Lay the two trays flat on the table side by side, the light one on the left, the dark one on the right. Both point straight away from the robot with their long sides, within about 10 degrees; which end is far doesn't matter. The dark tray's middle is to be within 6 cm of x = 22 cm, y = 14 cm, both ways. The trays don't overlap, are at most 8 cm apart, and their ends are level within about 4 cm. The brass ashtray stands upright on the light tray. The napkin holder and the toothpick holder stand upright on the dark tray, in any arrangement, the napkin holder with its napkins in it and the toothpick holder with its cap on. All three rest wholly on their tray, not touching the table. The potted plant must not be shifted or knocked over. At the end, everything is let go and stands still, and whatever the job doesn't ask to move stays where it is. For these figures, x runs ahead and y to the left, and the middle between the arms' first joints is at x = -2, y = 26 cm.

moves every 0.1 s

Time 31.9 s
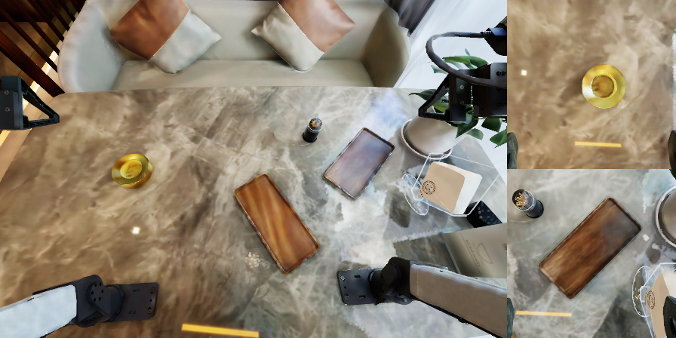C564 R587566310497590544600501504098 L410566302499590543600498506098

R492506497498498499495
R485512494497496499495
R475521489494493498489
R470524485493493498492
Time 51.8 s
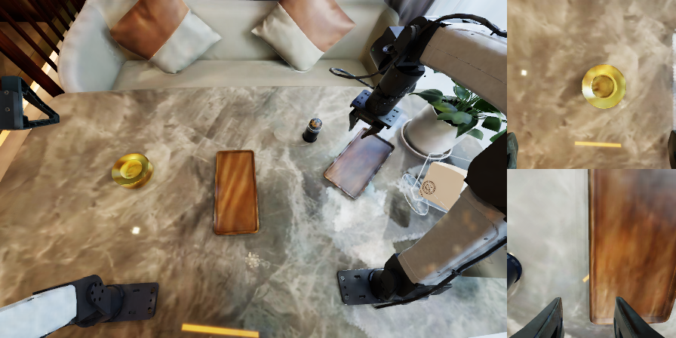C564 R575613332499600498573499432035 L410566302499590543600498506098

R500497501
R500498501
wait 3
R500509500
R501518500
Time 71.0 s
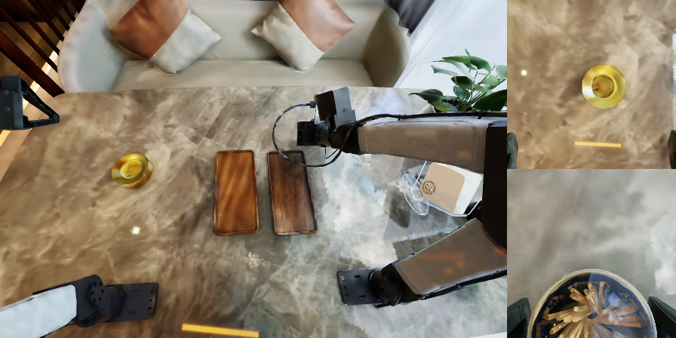C564 R550632347497578562600500505077 L410566302499590543600498506098

R502503503
R502503502
R502504502
R501504501
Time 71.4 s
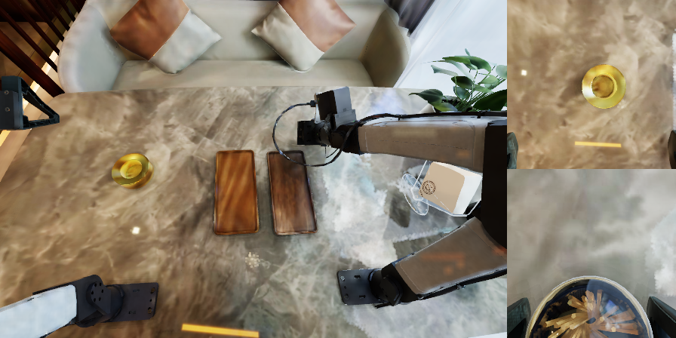C564 R550631347497578563600500505077 L410566302499590543600498506098

R501504500
hold
hold
hold
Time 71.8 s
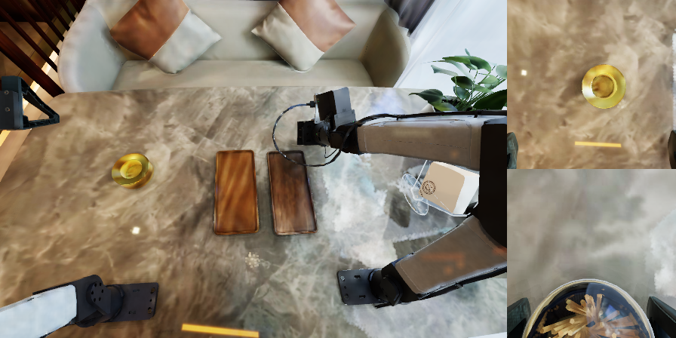C564 R550632348497578563600499505077 L410566302499590543600498506098

hold
hold
R500501499500500500460
R500501499500500500460
R500501499500500500460
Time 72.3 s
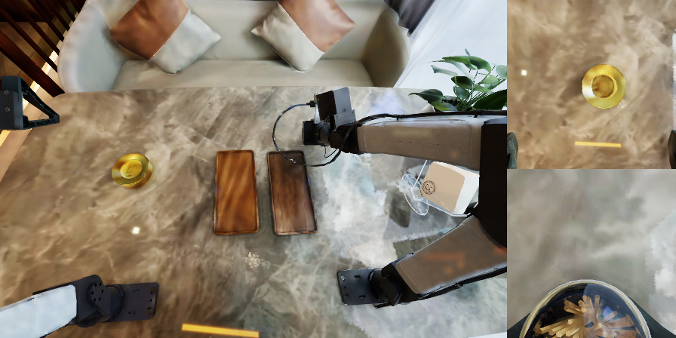C564 R550632348497578563600499505045 L410566302499590543600498506098

R501501498500500500460
R501501498500500500460
R501501498500500500460
R501494498
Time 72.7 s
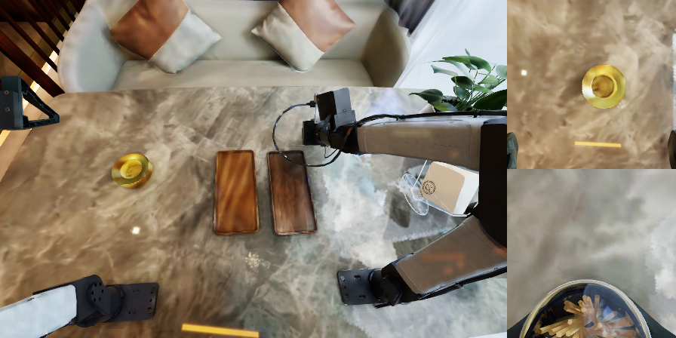C564 R550632348497577563600499506045 L410566302499590543600498506098

R501487498
R501476498
R501465498
R500459500
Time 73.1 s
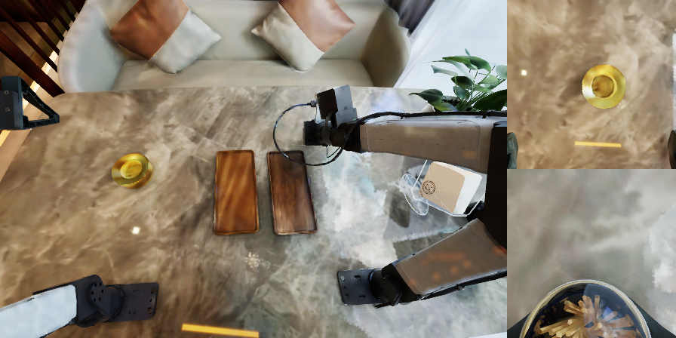C564 R551630347498579561600499506045 L410566302499590543600498506098

R499456504
R499466503
R500477501
R500484500
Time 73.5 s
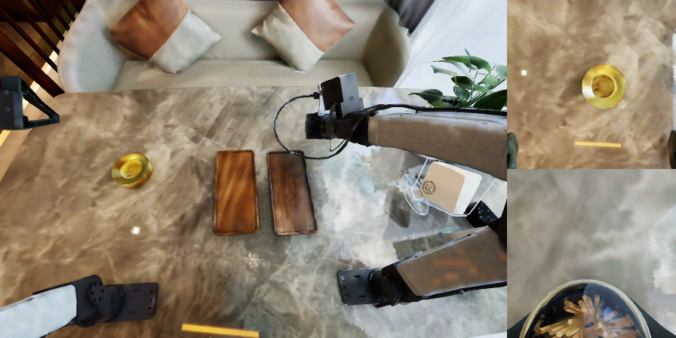C564 R551624347498579561600499506045 L410566302499590543600498506098

R499484502
R499482504
R499482504503500501490
R499482505503500502490
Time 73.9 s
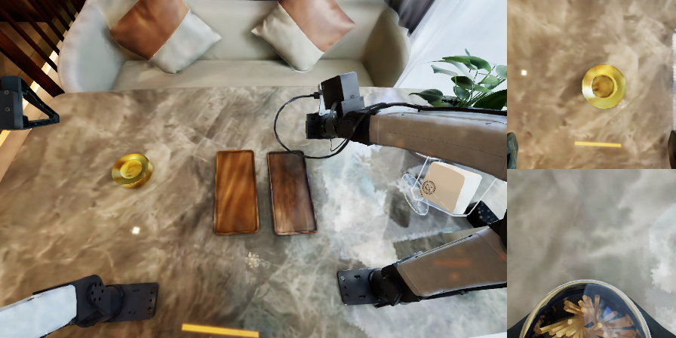C564 R551624346498580560600498506045 L410566302499590543600498506098

R499486504503500501490
R499493502
hold
R500502499
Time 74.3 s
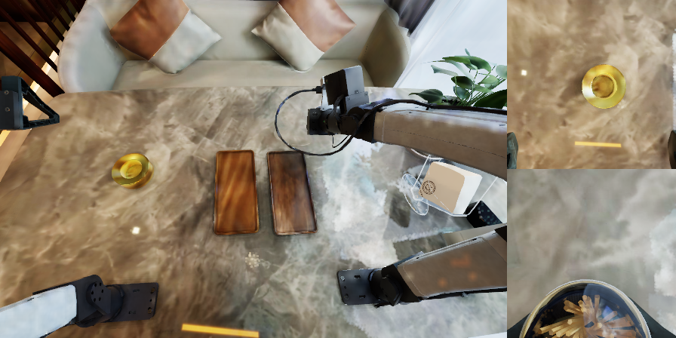C564 R551620348497578563600500505044 L410566302499590543600498506098

R500502500
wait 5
R493502493
R487502485
R481502474
R476503464
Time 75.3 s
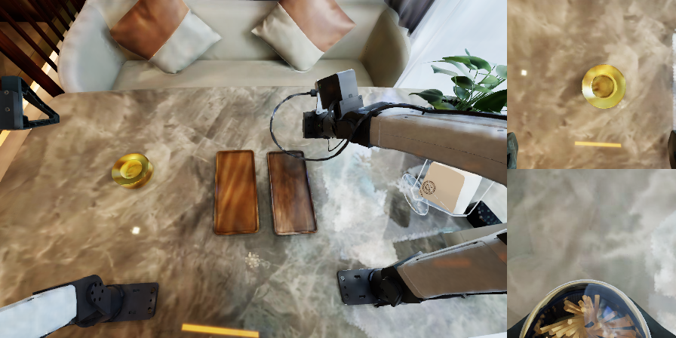C564 R546620344496578563600499508044 L410566302499590543600498506098

R479503465
R482503465500504500490
R484505465499505500490
R483506461499505499490
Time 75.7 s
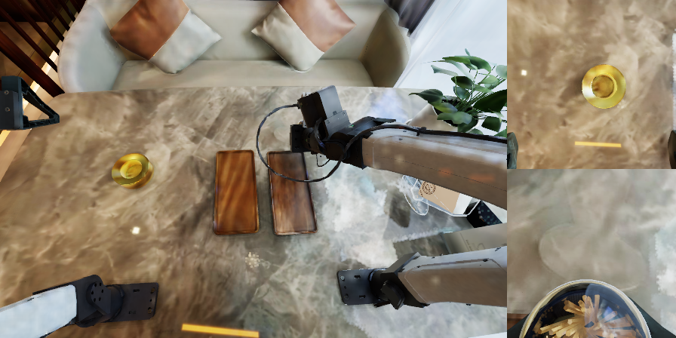C564 R537619335494577563600500510044 L410566302499590543600498506098

R482507461499505499490
R486509464499506499490
R494510473499507499490
R501514481500507498490
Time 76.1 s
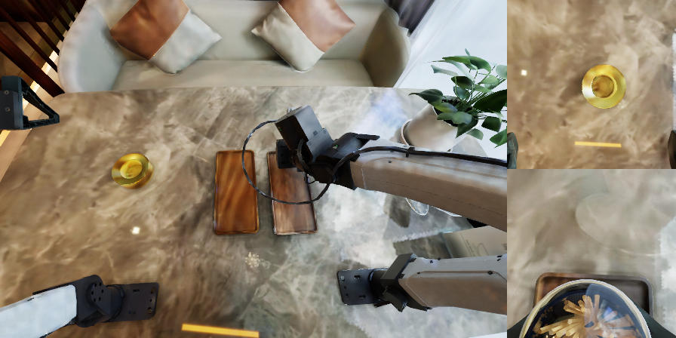C564 R528620324493578562599501510044 L410566302499590543600498506098

R505517486500506498490
R507515490500505498490
R506516494500504499490
R505517497501504499490
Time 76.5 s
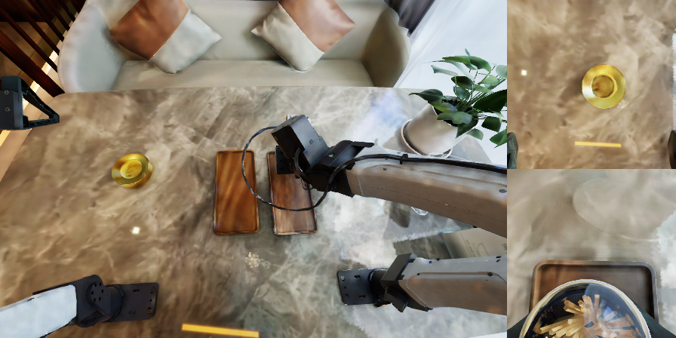C564 R528623321495578562600500508044 L410566302499590543600498506098

R505519496501503498490
R505519496500503498490
R505519496500503498490
R505518497500503498490
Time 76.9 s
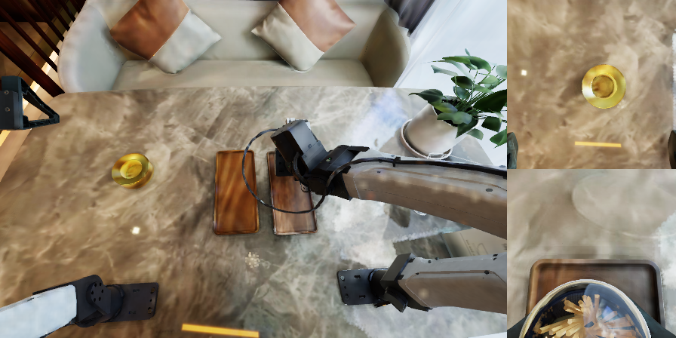C564 R528625321494577563600501507044 L410566302499590543600498506098

R505520497500503497490
R505521496499502497490
R506519496499502497490
R506515496499502498490
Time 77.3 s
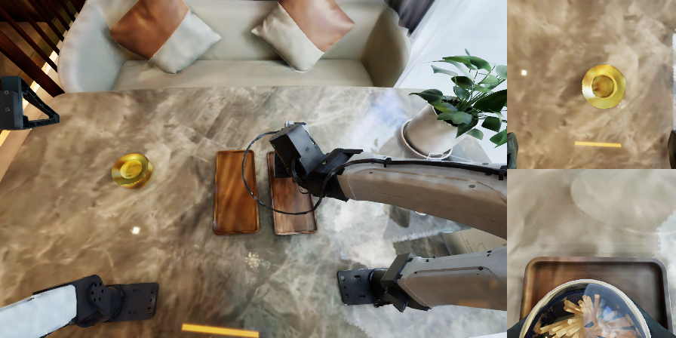C564 R528628321495577563600501507044 L410566302499590543600498506098

R506512496499502498490
R506512496499502498490
R507512495499502497490
R507513495499502497490
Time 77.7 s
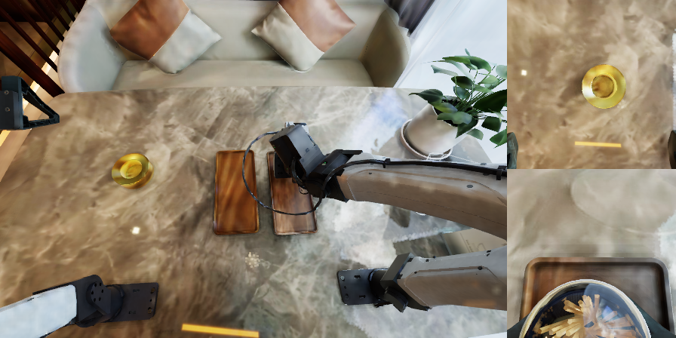C564 R528629321495577563600501507044 L410566302499590543600498506098

R506511496499502497490
R503506498
hold
hold
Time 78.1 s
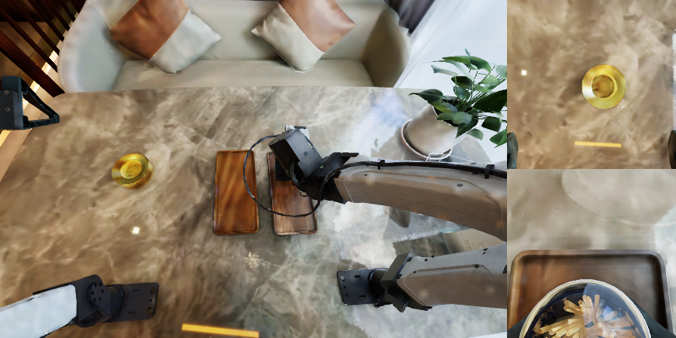C564 R529631321497578563600499505044 L410566302499590543600498506098

hold
hold
hold
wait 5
R501501499500500500528
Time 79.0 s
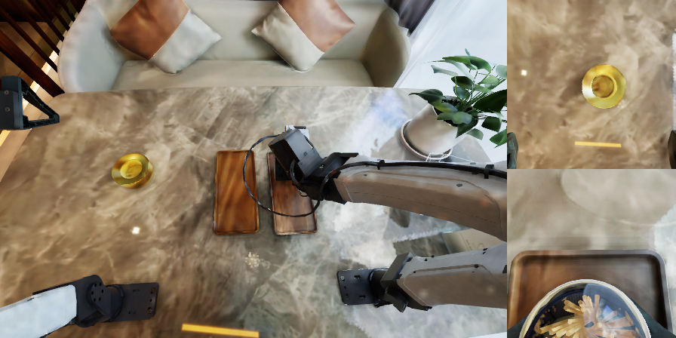C564 R529631321497577563600499505046 L410566302499590543600498506098

R501501499500500500528
R501501499499500500524
hold
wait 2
R500492494
